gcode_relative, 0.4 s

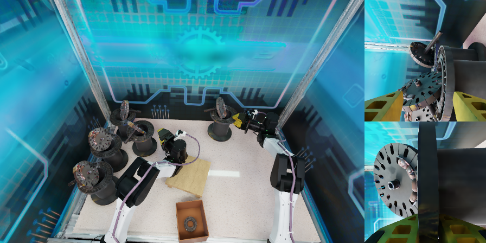R 609 -219 217, 41 91 0, -1 1 -100, 13. L 497 180 191, 73 68 2, 5 -3 -100, 50. Camera -59 43 895, 68 3 -73, 5 -100 1

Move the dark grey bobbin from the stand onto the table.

T1 G91 G1 X16.5 Y-22.9 Z-14.9 A0.0 B0.0 C-2.0 S0.0
T2 G91 G1 X-0.1 Y0.4 Z0.4 A0.2 B0.1 C1.3 S50.8
